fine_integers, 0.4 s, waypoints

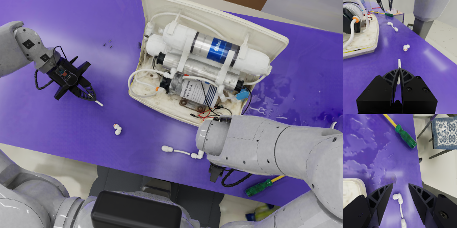R 185 -171 75, -15 -18 -97, -98 15 12, 40. L 298 263 43, -33 -66 -67, -89 45 0, 7. Camera 150 -32 945, 16 4 -99, 21 -98 0
18506,-17051,7527,19093,-21914,542,3950,29804,26252,4284,12439,-20208,5521,739

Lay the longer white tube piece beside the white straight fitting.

18496,-17041,7523,19098,-21914,539,3966,21820,12117,4176,14551,-16949,7102,0
